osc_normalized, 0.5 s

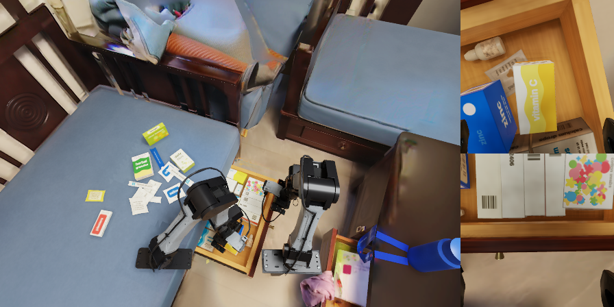R 273 -209 -96, 11 32 -94, 94 -34 -1, 97. L 102 -4 -160, -19 -24 -95, -82 58 2, 97. Camera -109 -32 979, 50 3 -86, 2 -100 -2

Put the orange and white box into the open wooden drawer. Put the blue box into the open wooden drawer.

[0.000, 0.000, 0.000, 0.000, 0.000, 0.000, -0.99, 0.000, 0.000, -0.003, 0.000, 0.000, 0.000, -1.00]
